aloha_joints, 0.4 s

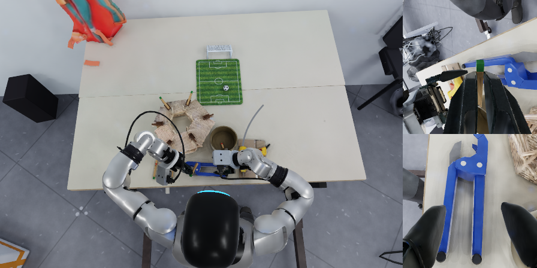R joints -56 -49 48 -21 28 41 49, 231 -2 61, -6 69 -72, 99 11 3, 52. L joints -80 73 -67 5 37 -84 -13, 190 87 110, -28 -62 -73, 33 66 -68, 6. Camera 26 35 998, 32 2 -95, 6 -100 0
[-1.393, 1.276, -1.169, 0.083, 0.645, -1.463, -0.232, 0.08, -0.978, -0.848, 0.840, -0.362, 0.493, 0.721, 0.863, 0.64]

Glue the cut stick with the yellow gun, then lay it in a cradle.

[-1.393, 1.276, -1.169, 0.083, 0.645, -1.463, -0.232, 0.00, -1.090, -1.009, 0.868, -0.271, 0.424, 0.617, 1.088, 0.64]
